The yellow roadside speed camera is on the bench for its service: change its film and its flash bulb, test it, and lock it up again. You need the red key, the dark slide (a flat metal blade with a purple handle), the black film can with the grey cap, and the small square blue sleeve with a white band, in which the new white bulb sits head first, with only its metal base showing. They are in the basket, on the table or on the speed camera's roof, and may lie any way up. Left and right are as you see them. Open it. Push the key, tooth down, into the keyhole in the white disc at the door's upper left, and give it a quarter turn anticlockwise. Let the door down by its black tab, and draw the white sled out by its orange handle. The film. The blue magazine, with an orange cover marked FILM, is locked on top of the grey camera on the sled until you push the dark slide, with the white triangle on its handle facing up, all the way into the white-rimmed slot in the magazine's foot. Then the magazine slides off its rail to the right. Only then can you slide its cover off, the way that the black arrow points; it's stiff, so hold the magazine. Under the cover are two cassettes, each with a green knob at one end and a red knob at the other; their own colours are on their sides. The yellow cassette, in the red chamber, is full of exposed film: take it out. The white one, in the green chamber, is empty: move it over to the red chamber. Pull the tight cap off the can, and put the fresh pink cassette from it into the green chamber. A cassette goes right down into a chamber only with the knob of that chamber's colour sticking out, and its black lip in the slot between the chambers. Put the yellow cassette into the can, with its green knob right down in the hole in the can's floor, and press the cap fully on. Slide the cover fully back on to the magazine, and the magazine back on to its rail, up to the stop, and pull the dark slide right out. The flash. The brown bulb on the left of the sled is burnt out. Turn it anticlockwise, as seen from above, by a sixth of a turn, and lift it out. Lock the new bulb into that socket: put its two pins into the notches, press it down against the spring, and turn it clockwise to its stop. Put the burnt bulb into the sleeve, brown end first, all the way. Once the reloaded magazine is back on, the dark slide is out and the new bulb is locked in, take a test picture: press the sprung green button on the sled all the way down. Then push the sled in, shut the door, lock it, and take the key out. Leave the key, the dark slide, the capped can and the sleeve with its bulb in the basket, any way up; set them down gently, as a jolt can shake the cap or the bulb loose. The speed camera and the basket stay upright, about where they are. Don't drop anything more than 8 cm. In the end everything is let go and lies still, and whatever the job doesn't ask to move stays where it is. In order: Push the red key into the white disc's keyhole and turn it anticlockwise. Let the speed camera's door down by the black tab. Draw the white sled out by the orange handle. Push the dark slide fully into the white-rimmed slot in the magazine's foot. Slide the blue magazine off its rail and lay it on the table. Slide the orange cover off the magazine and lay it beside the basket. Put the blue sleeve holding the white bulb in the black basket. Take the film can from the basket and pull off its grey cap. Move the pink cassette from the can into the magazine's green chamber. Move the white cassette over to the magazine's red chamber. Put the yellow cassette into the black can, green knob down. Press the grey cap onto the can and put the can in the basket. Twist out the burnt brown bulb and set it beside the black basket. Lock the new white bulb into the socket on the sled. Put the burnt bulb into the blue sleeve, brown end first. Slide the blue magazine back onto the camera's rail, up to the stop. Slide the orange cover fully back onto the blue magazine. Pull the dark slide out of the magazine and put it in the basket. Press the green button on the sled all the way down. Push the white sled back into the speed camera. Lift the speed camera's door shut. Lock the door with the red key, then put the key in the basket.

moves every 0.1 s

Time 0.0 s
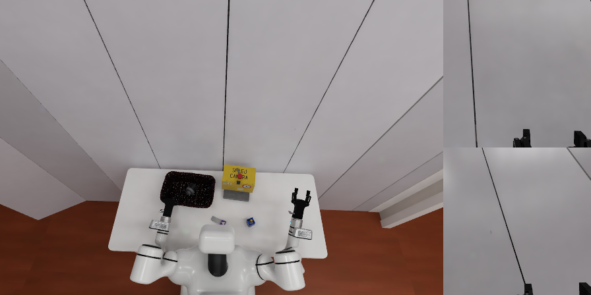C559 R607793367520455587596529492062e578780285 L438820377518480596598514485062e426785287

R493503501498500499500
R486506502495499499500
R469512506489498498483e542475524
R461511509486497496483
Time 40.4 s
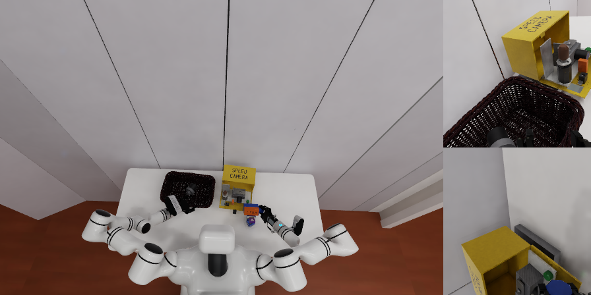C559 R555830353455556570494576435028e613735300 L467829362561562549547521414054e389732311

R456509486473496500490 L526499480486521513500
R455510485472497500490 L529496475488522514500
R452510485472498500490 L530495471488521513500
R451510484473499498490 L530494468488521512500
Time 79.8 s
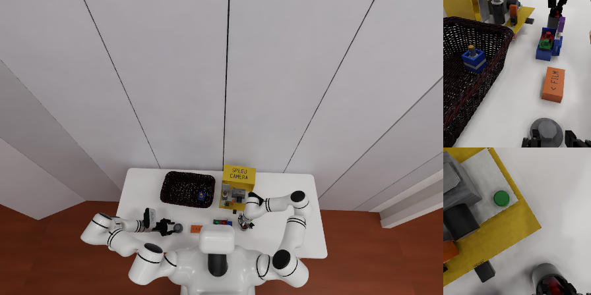C559 R537846336500600501580500440023e582734330 L439847332570570514519500402038e388737308

R498500499
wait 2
R499500499499500500477
R499500499499500500477
R500500500500500500488
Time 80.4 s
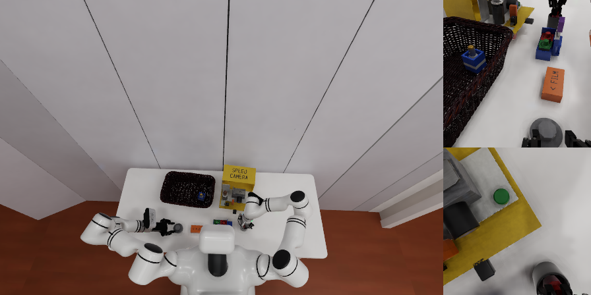C559 R537846335500600500580500439013e582734330 L439847332570570514519500402038e388737308

R500500500500500500488
R500500500500500500488
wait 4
R500494500 L503494503503503499500
R500488500 L506489506505505498500
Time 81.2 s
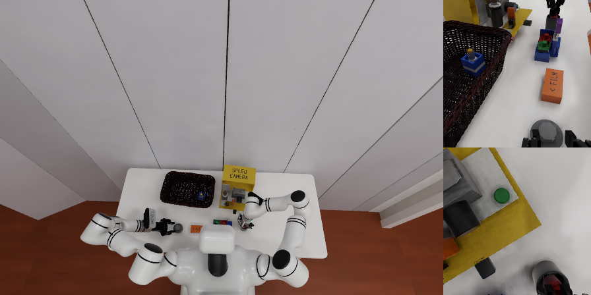C559 R537845335499600500580500440013e582733330 L440845333571569514517503401038e388737308

R500481501 L515475513510510496485
R501478501 L521463519514514494485
R500473502501499501490 L525454524518517492490
R500470503501498501490 L526451524520518492500
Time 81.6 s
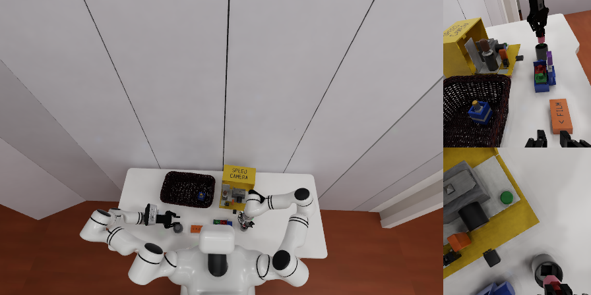C559 R536835335498600500580501440013e584727330 L449830340580559512497524403023e388733310

R492475506504489508490 L527450525521517492500
R484481507507481514490 L528450525522516492500
R483485506508479516490 L527452524522515492500
R481486507510478517490 L525453524522514493500
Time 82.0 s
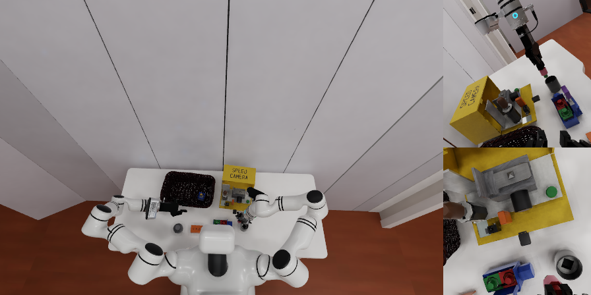C559 R529827338478597507592523467012e594722325 L461809350589544509481554418023e390729313

R480487508512480517490e532503478 L521461519518511494500
R480487507513480517490 L517468516514508494500
R481487505514480516490 L511480510509505496500
R481487506515481516490 L509488505506503498500
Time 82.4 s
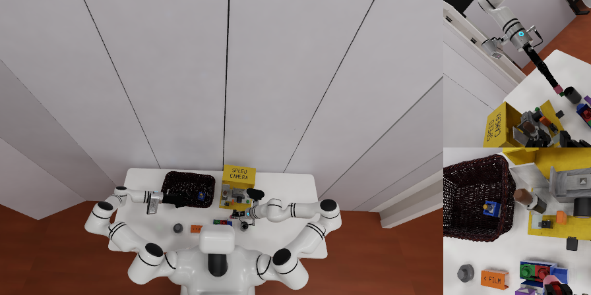C559 R519821341452586516588548506012e604723316 L467798355593536507478570432023e392728316

R480486505517482515490 L505494502503502499500
R481486507518484515490 L502497501
R480487505520483515490 L500500501
R480486508521485514490
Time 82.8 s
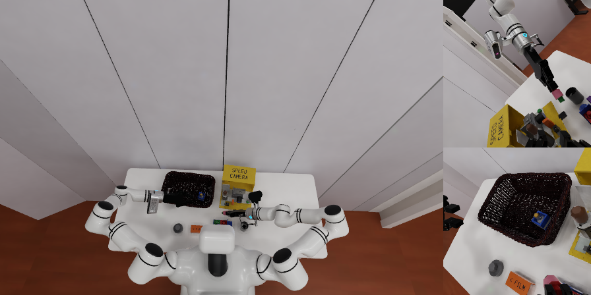C559 R512816344433571523573557538012e608724312 L468797356593535506478571433023e392728316

R478485505522486514490
R477485504523486514490
R478487502523488514490
R477486503524489514490
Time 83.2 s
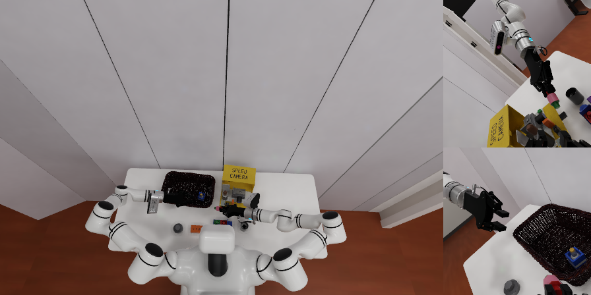C559 R502809347415544529549546574012e608736308 L468797356593535506478571433023e392728316

R477486502525491513490
R476485503526492513490
R477486502524494513490
R478486502524495513490e482543485
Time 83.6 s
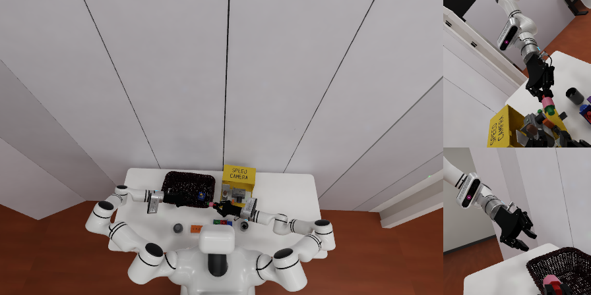C559 R494804350408522532536522591012e605749305 L468797356593535506478571433023e392728316

R481488500520497511490e482538486
R484492498517498509490
R488493500511499506490
R492495500506500504490
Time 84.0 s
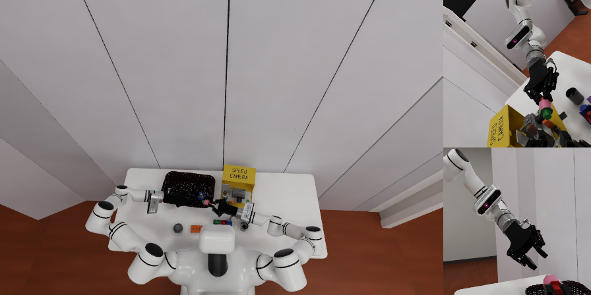C559 R488800351405502532532501595012e597761302 L468797356593535506478571433023e392728316

R497497499503500502490
hold
hold
hold
L507501499
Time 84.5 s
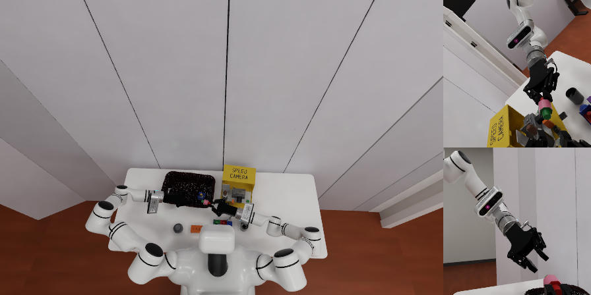C559 R488800351405501532532500595012e597762301 L468797356593535506478571433023e392728316

L513502498499499499500
L521503497
L526505498
L523505500
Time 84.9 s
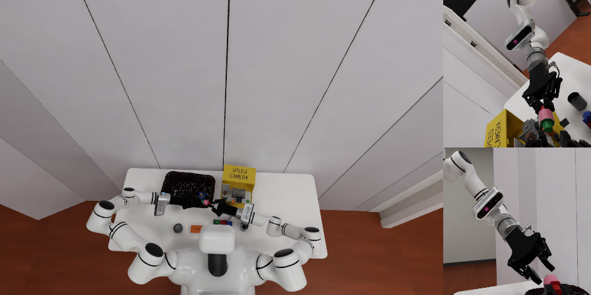C559 R488800351405500532532500595012e597762301 L477799354594535506478570432023e393729317

L519505503
L511503502
L505499500
L501499501500500499477
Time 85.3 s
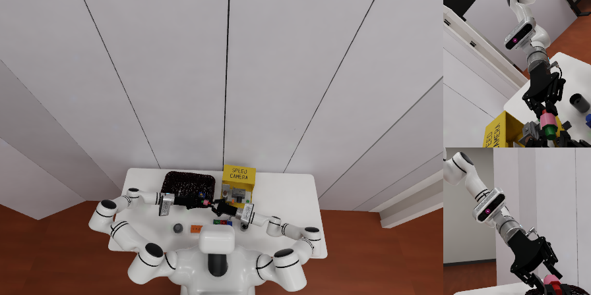C559 R488800351405500532532500595012e597762301 L481801354594535506479570432023e394730318

L500499501500500499477
L500500501500500499489
L500500501500499500489
L500500500500499500489
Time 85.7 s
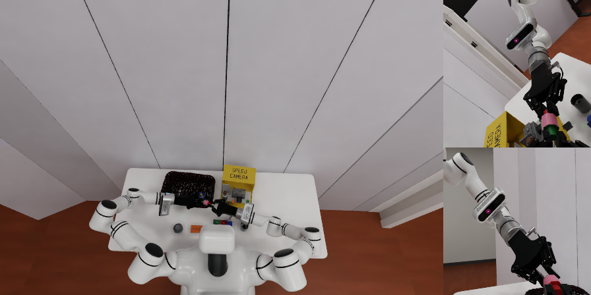C559 R488800351405500532532500595012e597762301 L481800354594534507479570432012e394730318

hold
hold
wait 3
R500500501500500500514
R500500501500500500512
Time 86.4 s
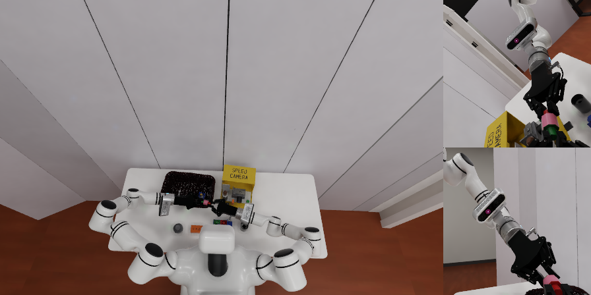C559 R487799351405500532532500595018e597762301 L481800354594534507480571432012e393730318

R500500500500500500509
hold
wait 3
R508500497 L498503501504502502490
R517500495 L496506501508504503490
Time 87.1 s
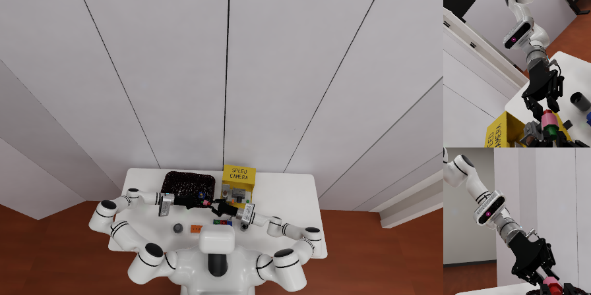C559 R488799351405500531531500595023e597762301 L480801354594534507478572434012e393730318

R517507494491500494500 L492513501516509507490
R512511494483501488500 L490519500523513510490
R509512497480503484500 L488523501527516512490
R508515498478504483500 L487525501528518513490
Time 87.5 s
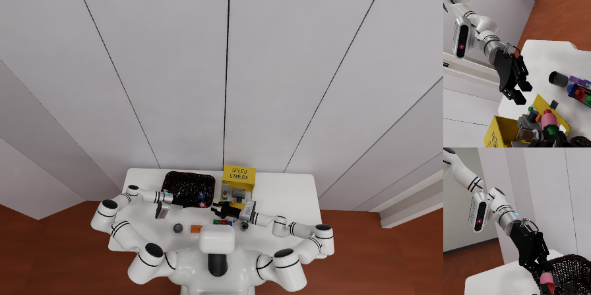C559 R493803347407522531535520591023e605751302 L475809355589546503457586471012e394731319

R506515498478505483500 L487525501528519512490
R505515498479506482500 L488525501528520512490
R504513497479507482500 L492523498527522512490
R505513497479509482500 L496520496527522512490
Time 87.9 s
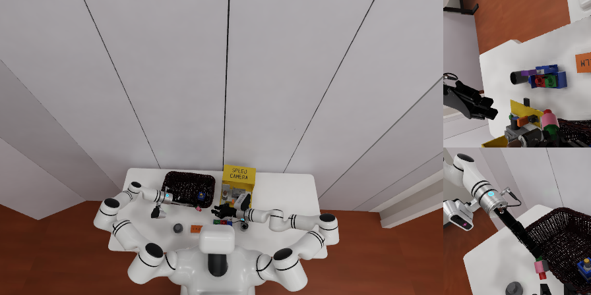C559 R494809346419553527551539577023e605739310 L471819355581559499443579524012e396731320

R504513496481510482500 L502516492526523511490
R504513495481511482500e476482530 L503514489526523512490
R502513493482512482500e467479536 L505512490526524512490
R501510496485511481500 L504511490525525512490
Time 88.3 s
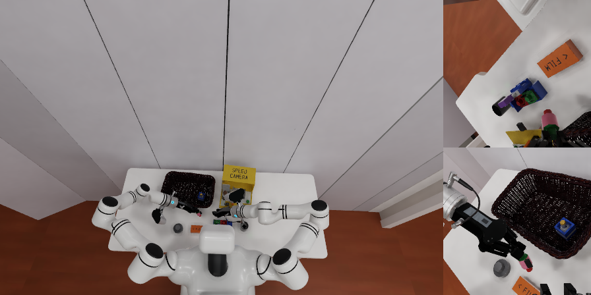C559 R496814344440578520574543552023e596733322 L473825349570571497450552569012e396727321

R500510494485512481500 L504512491524526511490
R501510495485514481500 L505512490523527511490
R500511494487515481500 L506511490522528511490
R500511494488515481500 L507510491521528510490
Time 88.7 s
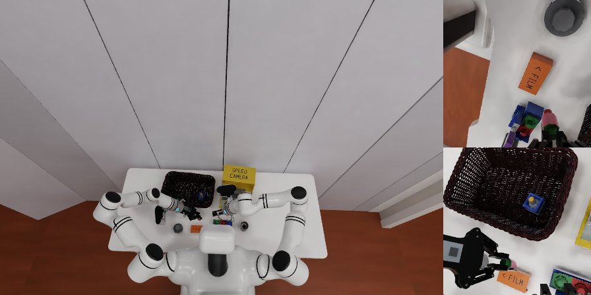C559 R497819342467594512593529523023e576727333 L475831344558581497479519596012e400723324

R500510492489515481500 L506508493517524508490
R501510492490515481500 L507506493513520507490
R500508492493512484500 L505504497509514505490
R499506494495510487500 L505501499505509502490
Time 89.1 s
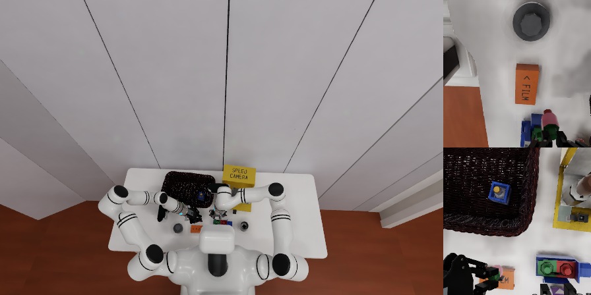C559 R498823340493600503600507500023e556726336 L476833341550586497503502600012e405719329

R499504496497506491500 L502501500502504501490
R499503496498504494500
R500502497499502497500
R500500499
